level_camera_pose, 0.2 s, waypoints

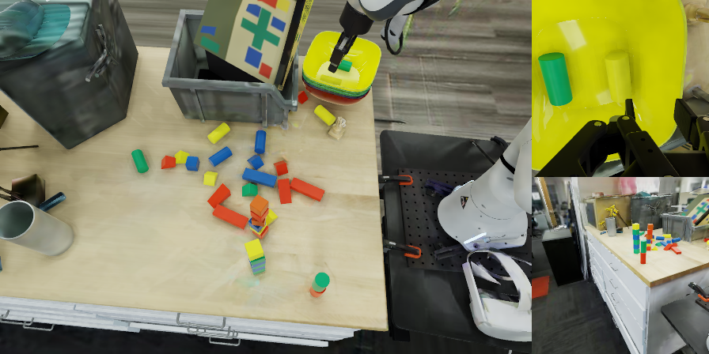R 181 670 680, -21 98 -7, -45 -16 -88, 43. Camera 824, 0 89 46, 100 0 0
R545668420479598493455484412043

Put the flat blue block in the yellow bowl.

R543660411484599494440485421051
